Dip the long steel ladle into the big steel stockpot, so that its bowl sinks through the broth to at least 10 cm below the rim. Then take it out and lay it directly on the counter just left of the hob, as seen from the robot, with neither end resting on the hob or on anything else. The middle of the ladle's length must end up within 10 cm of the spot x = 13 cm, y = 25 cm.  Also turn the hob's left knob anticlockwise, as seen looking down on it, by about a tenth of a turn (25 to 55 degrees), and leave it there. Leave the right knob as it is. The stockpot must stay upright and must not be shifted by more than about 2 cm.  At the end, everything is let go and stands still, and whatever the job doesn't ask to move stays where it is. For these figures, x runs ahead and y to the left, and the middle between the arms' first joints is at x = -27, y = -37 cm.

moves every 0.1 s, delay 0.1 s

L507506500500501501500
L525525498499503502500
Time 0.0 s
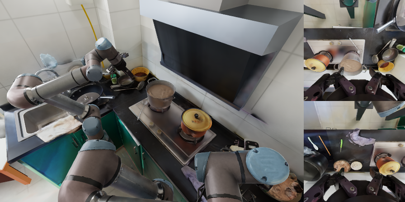C544 R592651305536589528438500578087 L462647466537588530438500578087

L551553493498506505500
L577587485497510508500
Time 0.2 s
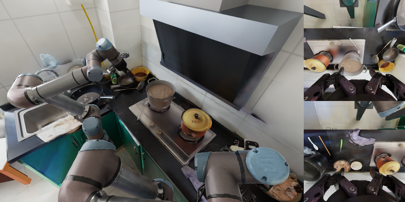C544 R592651305536589528438500578087 L466650465537588529439500579087

L567578485497509507500
L577604474496512510500
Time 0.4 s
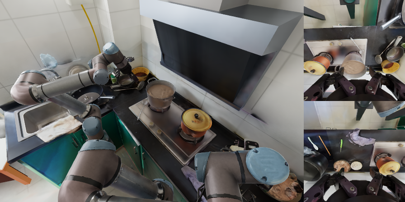C544 R592651305536589528438500578087 L475660464535590526442499582087

L556581478497509508500
L562607465497512510500
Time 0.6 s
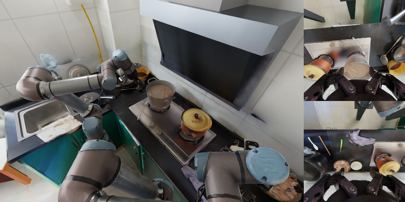C544 R592651305536589528438500578087 L484671461533592523446498584087

L560631452497514512500
L547610458498512510500
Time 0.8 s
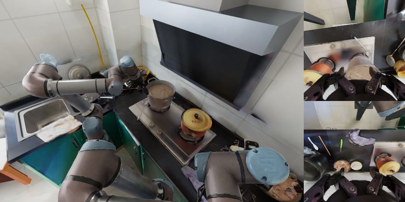C544 R592651305536589528438500578087 L491683458530593521450497587087

L539627448498513512500
L524593460499510509500
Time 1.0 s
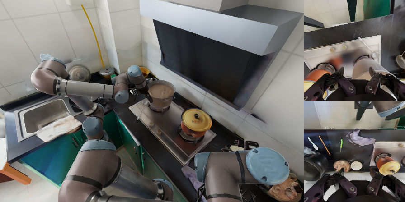C544 R592651305536589528438500578087 L498702450526595517457495590087

L516604454499511510500
L507605452499511510500
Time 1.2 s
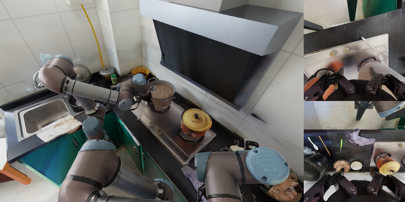C544 R592651305536589528438500578087 L500711446524596516460495591087

L500602453499511510500
L496584461499510509500
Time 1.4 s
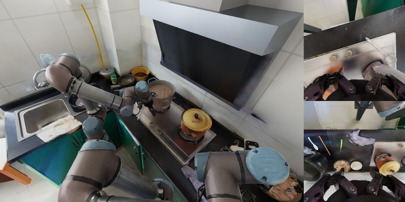C544 R592651305536589528438500578087 L501723441520597515464493593087

L494558472500507506500
L495535483500504504500
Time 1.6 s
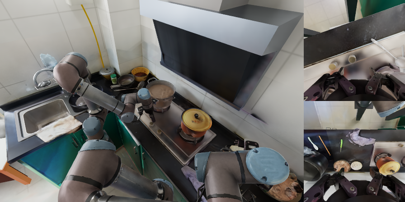C544 R592651305536589528438500578087 L500734436517598514469492595087

L497518491
L499509496
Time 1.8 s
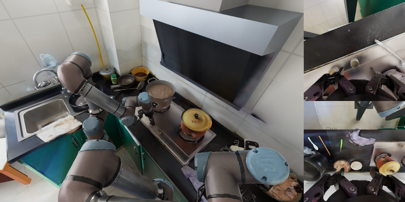C544 R592651305536589528438500578087 L500737434516598513470492595087

L499504498
L500502499
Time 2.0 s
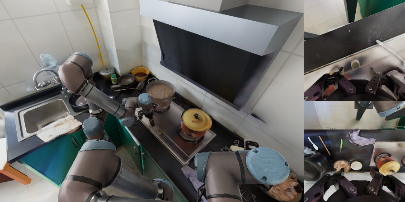C544 R592651305536589528438500578087 L500738434516598513470492595087

hold
hold
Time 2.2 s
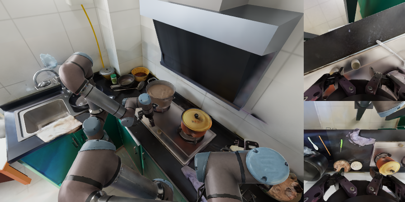C544 R592651305536589528438500578087 L500738434516598514470492595087

hold
hold
L499503501497500503465
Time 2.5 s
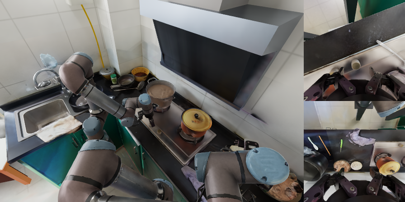C544 R592651305536589528438500578087 L500738434516598514470492595087

L499507500495500506465
L498511500492500509465
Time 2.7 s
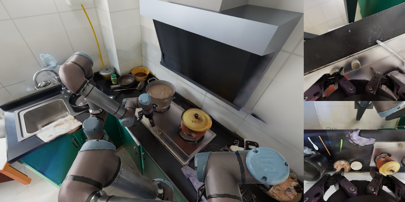C544 R592651305536589528438500578087 L500738434515598513470492595087

L498514500491500511490
L498515500490500512479
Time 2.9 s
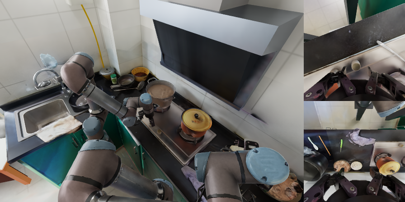C544 R592651305536589528438500578087 L499740434511599509470494595058

L498516500490500512495
L498515500492500510500
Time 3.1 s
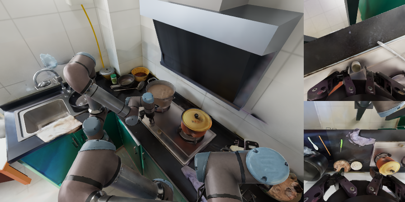C544 R592651305536589528438500578087 L499742434506600505471497596052

L499514500494500507500
L499511500497500504500
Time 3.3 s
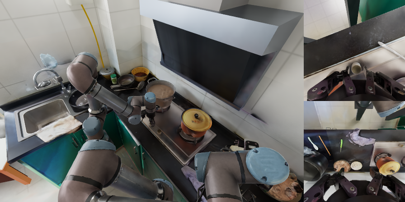C544 R592651305536589528438500578087 L499744434502600502471499596052

L500509500
L500506500
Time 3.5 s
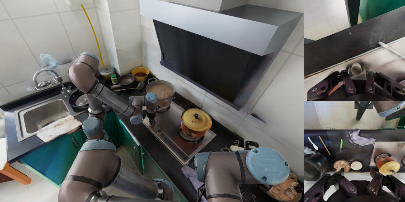C544 R592651305536589528438500578087 L499745434500600501471499596052

L500504500
L500502500
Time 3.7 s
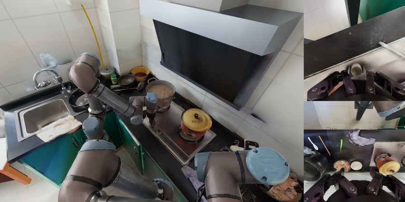C544 R592651305536589528438500578087 L499746434500600501471499596052

hold
L500501500499500500460
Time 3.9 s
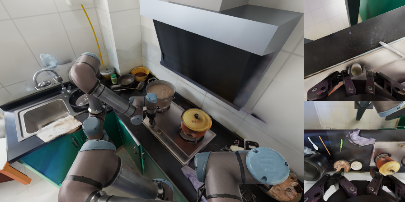C544 R592651305536589528438500578087 L499746434500600501471499596052

L500501500499500500460
L500501500499500500460
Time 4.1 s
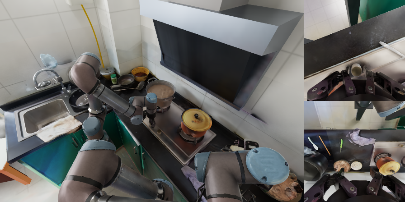C544 R592651305536589528438500578087 L499746434500600500471500596052

hold
L500500500500500500460
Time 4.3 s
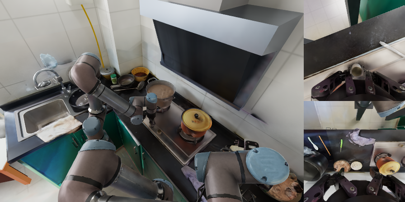C544 R592651305536589528438500578087 L499746433500600500471500596037

L500500501500500500463
L500500501501492500463
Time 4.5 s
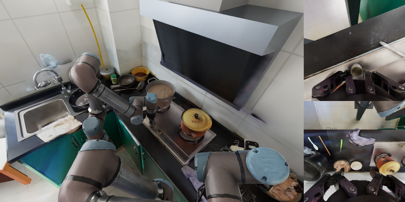C544 R592651305536589528438500578087 L499746433500600500471500596037

L500500501501483500463
L500500501501469500490
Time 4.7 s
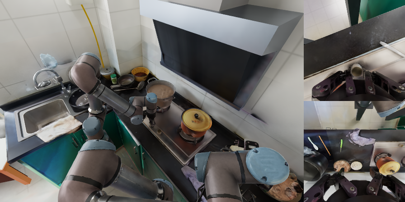C544 R592651305536589528438500578087 L499746433500600500468500595037

L500500501501457500490
L500500501501450500490
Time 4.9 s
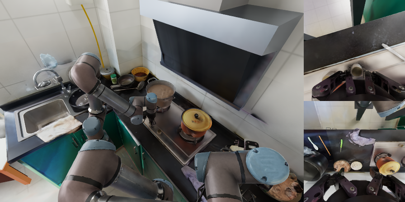C544 R592651305536589528438500578087 L499746433500600500455500589037

L500500501500446500490
L500500501500453500490
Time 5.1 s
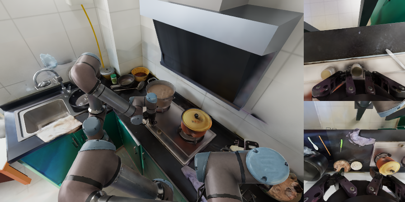C544 R592651305536589528438500578087 L499746433500600500437500578037

L500500501500460500490
L500500501500473500490
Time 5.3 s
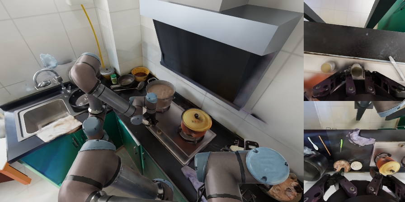C544 R592651305536589528438500578087 L499746433500600500421500561037

L500500501501483500490
L500500501501491500515
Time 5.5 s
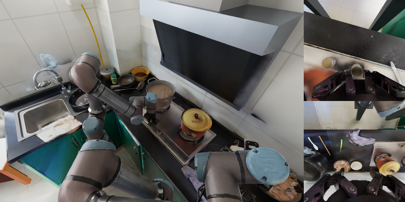C544 R592651305536589528438500578087 L499746433500600500417500555037

L500499501501495500515
L500498501501498500515
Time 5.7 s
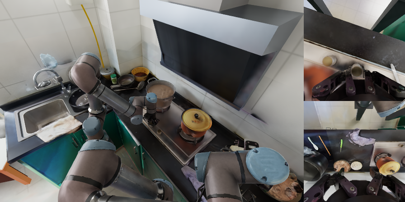C544 R592651305536589528438500578087 L499746433500600500415500552037

L500497501501499500515
L500492501501500499513
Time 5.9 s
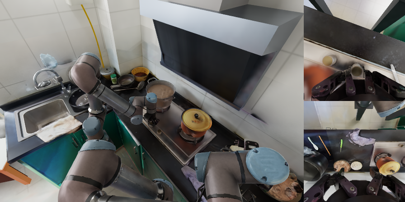C544 R592651305536589528438500578087 L499746434500600500414500552052

L500488500
L501483500504500494500
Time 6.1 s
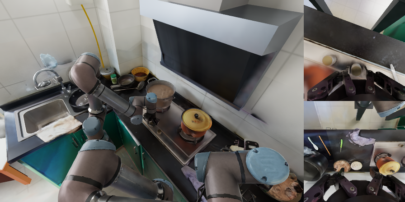C544 R592651305536589528438500578087 L499745434500600500414500552052

L501479500507500491500
L501478500511500487500
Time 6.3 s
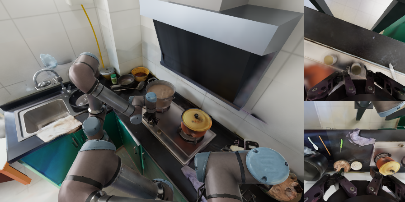C544 R592651305536589528438500578087 L499743434502600502414501552051

L502477501513500484500
L502482501511500487500
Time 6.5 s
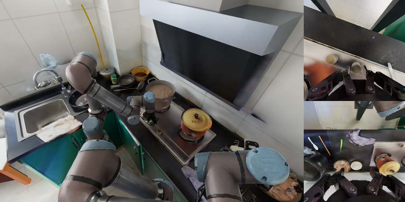C544 R592651305536589528438500578087 L499741434508599507415503552051

L501487501508500490500
L501492500504500494500
